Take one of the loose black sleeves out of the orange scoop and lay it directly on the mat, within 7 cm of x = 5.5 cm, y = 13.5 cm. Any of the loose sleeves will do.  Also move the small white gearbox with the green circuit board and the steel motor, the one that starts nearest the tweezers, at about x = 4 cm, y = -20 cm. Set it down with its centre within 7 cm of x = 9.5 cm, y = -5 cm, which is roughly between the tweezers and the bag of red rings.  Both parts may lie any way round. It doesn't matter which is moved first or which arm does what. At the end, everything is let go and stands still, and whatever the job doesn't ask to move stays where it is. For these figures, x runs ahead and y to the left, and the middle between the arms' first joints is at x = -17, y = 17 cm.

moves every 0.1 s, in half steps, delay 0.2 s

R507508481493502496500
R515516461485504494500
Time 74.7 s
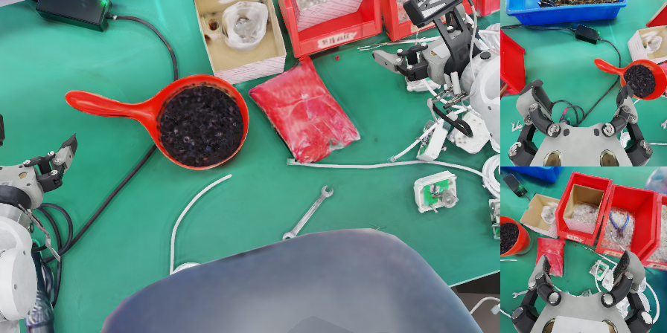C580 R557711338456560567584501555120e619688226 L424708299493560580600499509120e416692173

R520522443480506490489
R522526435477506487489
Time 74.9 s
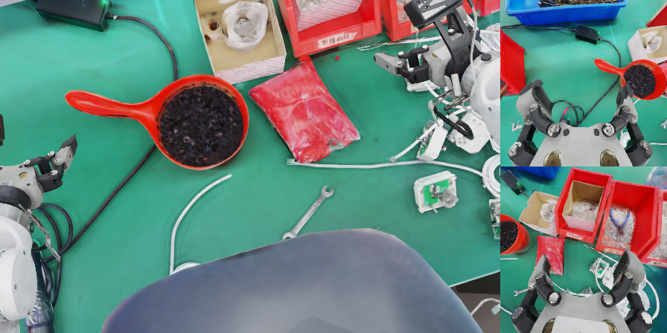C580 R559712335458564564585502553120e620687225 L424708299493560580600499509120e416692173

R518524443480504490492
R520522443480506490492
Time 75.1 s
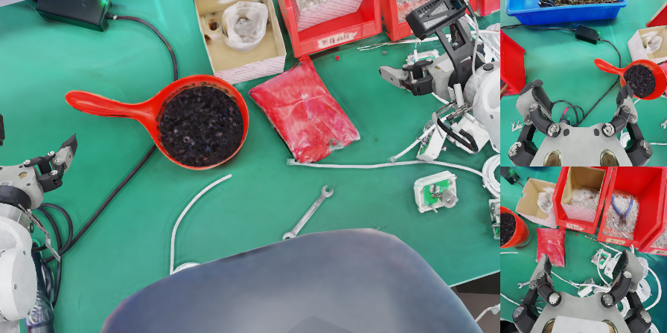C580 R561715328463571559586502551111e621686223 L424708299493560580600499509120e416692173

R522526435476508489493
R518522443480504490495
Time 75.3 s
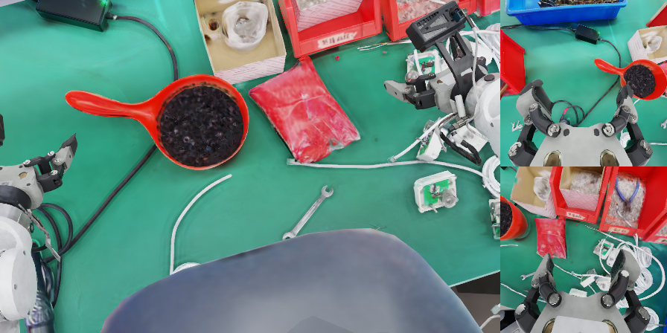C580 R563717323467577555587503549107e622685221 L424708299493560580600499509120e416692173

R520524443480504490492
R523526438476508489493
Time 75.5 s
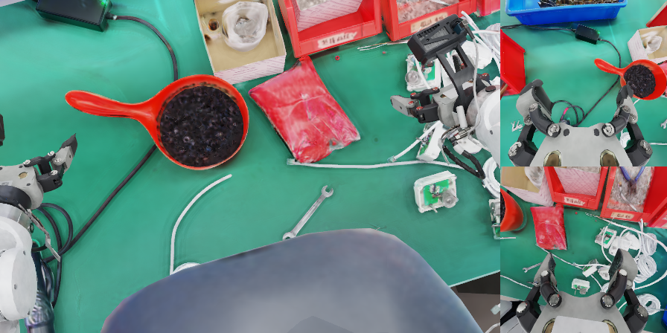C580 R565719317470582550588504547103e623683219 L424708299493560580600499509120e416692173

R517522445480506490495e526466497
R517524447478504490492e533456507
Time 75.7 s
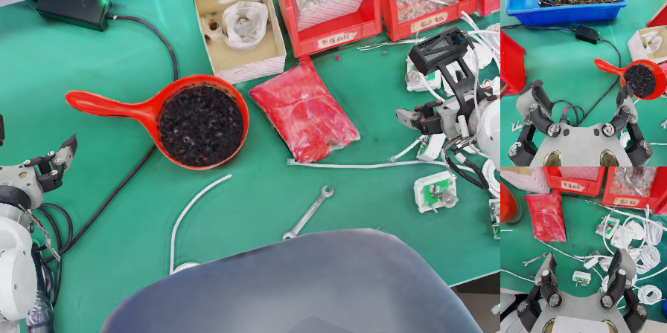C580 R567722311475587543590504544097e625682218 L424708299493560580600499509120e416692173

R523530440473506486493
R517522455480504488495
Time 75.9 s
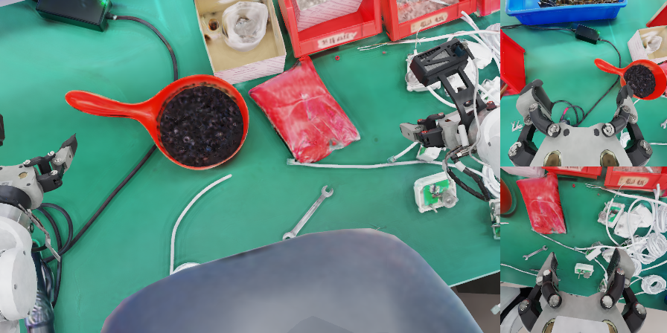C580 R569724307478590537591505542093e627678218 L424708299493560580600499509120e416692173

R512524458480504490494e527458522
R517532447475508487494e532446534
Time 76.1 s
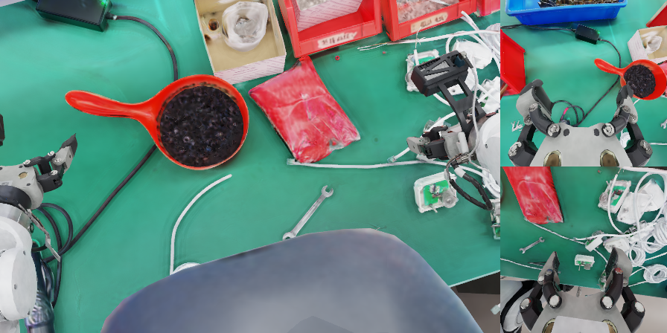C580 R571727302483594530592504539089e630675220 L424708299493560580600499509120e416692173

R516524463482504489500
R513526468484502491500
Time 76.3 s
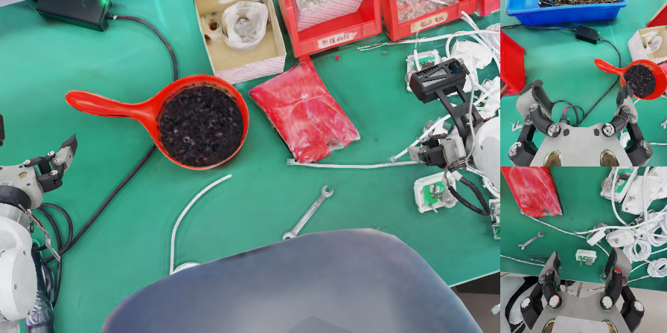C580 R572729297488597523593503536085e632671222 L424708299493560580600499509120e416692173

R513528466481504493500e517460530
R509522474485504494500e520452532
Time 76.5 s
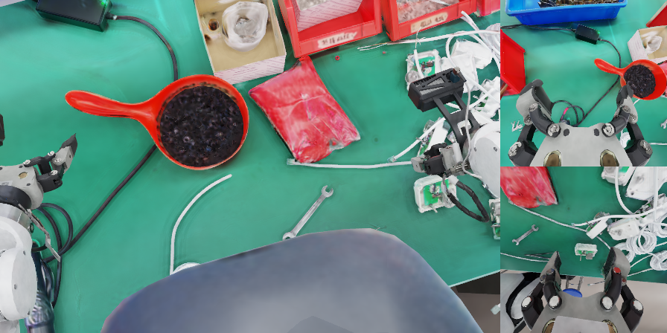C580 R573732294491598518594503535084e634668225 L424708299493560580600499509120e416692173

R514520481488502492500
R510524478488502492500
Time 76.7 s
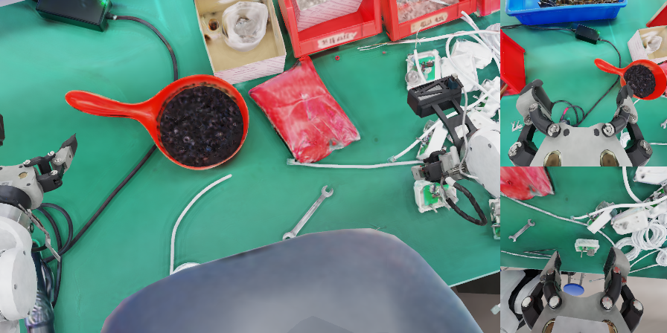C580 R574734292493599513594503533084e635665227 L424708299493560580600499509120e416692173

R509520484489504493500e507464535
R505512489493502496500e509460536
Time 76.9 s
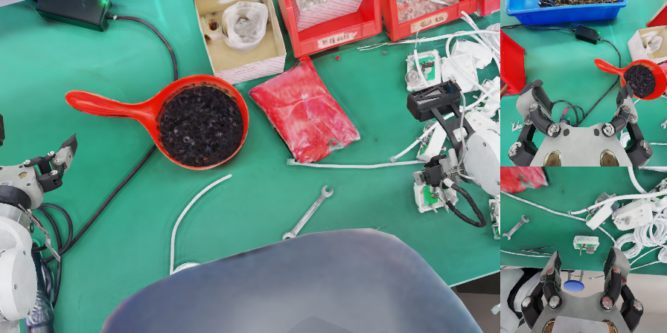C580 R575736289495600508595502532084e636662230 L424708299493560580600499509120e416692173

R508510494493500494500
R507514491493502496500
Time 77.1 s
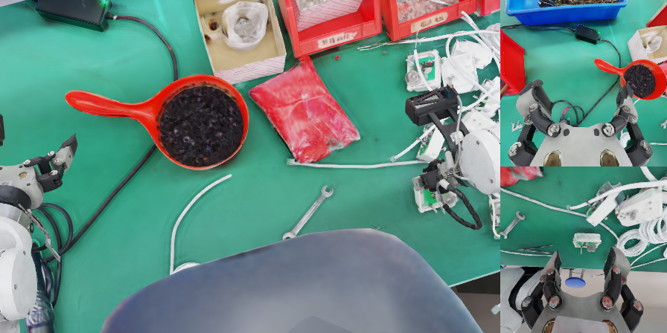C580 R575737288496600505595502531084e636659233 L424708299493560580600499509120e416692173

R504512495493502496500
R504512493493504496500e499484527
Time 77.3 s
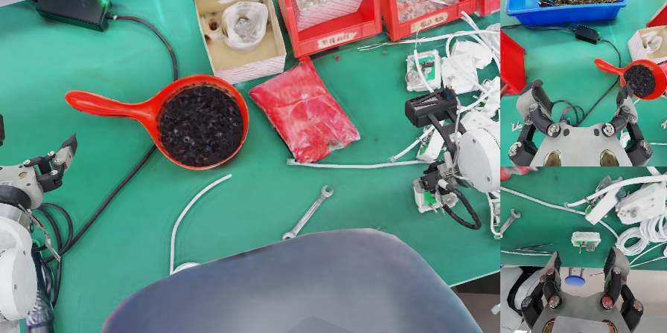C580 R575739287498600503595501531084e636657235 L424708299493560580600499509120e416692173

R504510495493502496500e499484527
R506506500
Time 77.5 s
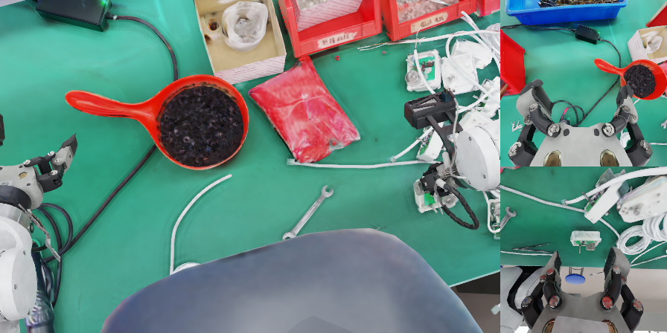C580 R575740286499600499596501529084e636657237 L424708299493560580600499509120e416692173

hold
hold
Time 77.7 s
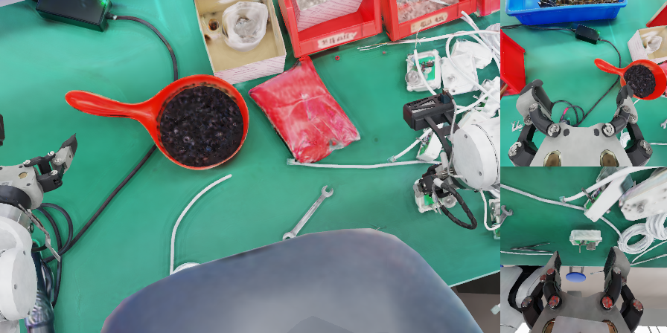C580 R576741286500600498595500530084e636656239 L424708299493560580600499509120e416692173

hold
hold
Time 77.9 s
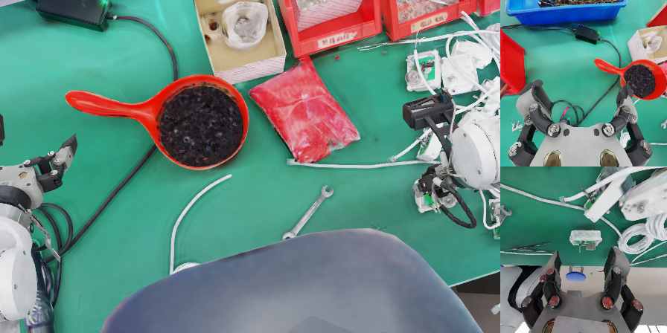C580 R576741286500600498595500530084e636656239 L424708299493560580600499509120e416692173

R504518501500502500500
R504538501
R501556498499504502500
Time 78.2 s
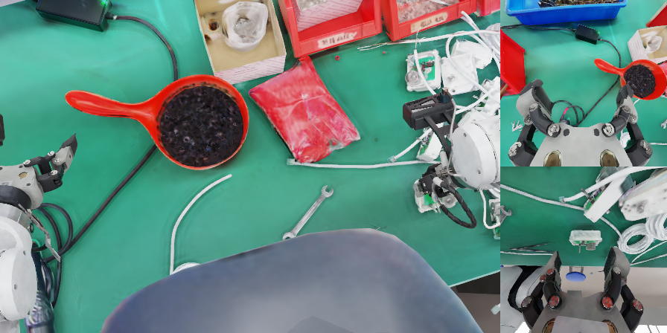C580 R576742286501600498596500529084e636657239 L424708299493560580600499509120e416692173

R498560499
R499540498
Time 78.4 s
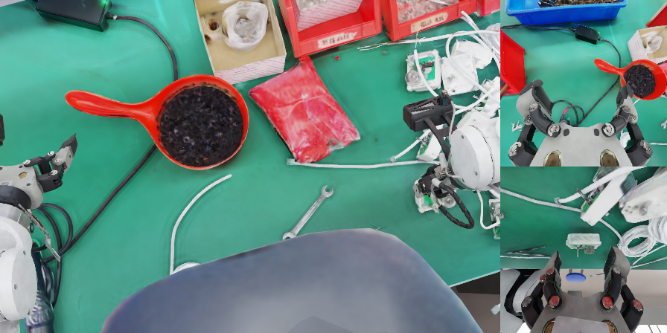C580 R577747286501600498596500528084e635660238 L424708299493560580600499509120e416692173

R496524499e496508505
R497520503e496504507
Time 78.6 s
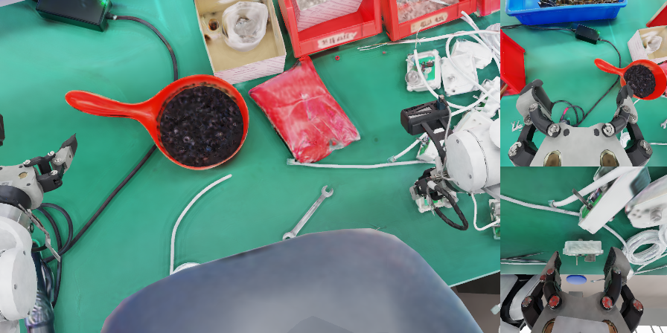C580 R577752286500600497596501527084e634663237 L424708299493560580600499509120e416692173

R500516500
R499510502
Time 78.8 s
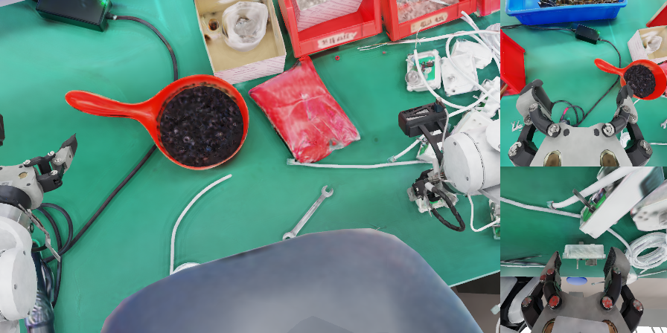C580 R577754286500600497596501527084e634664238 L424708299493560580600499509120e416692173

R498504501500498500460
R498502501502500501460
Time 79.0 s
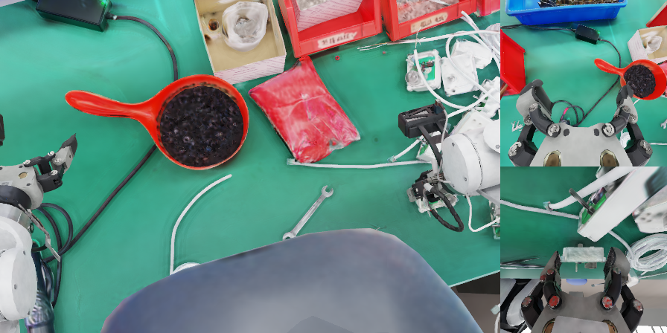C580 R577755286500600497596501527084e633664238 L424708299493560580600499509120e416692173

R498500499500500500460
R499502498500500500460
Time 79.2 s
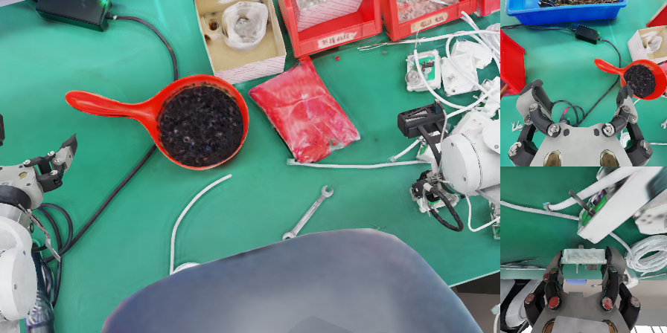C580 R577755286500600498596500528071e633664238 L424708299493560580600499509120e416692173

R499502498500500500460
R499502498500500500460
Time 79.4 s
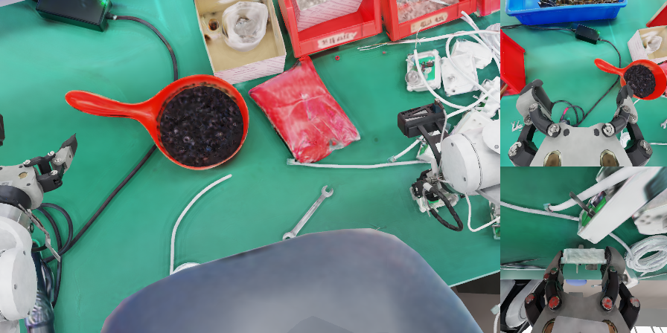C580 R577755286500600498596500528070e633664238 L424708299493560580600499509120e416692173

R498490499
R498476499
